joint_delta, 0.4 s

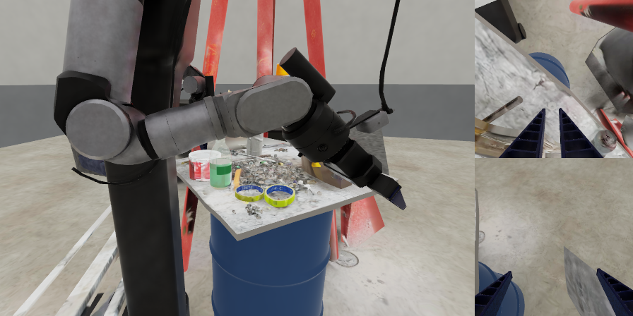R joints 1 -10 0 -119 -12 57 -94, 441 -232 104, 79 10 -60, 14 -99 2, 103. L joints 49 71 -1 -128 47 49 -99, 69 403 20, 0 0 -100, 28 96 0, 19. Camera 129 -661 314, 8 95 -29, 100 -8 0

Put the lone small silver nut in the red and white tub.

L483493482515495499509481
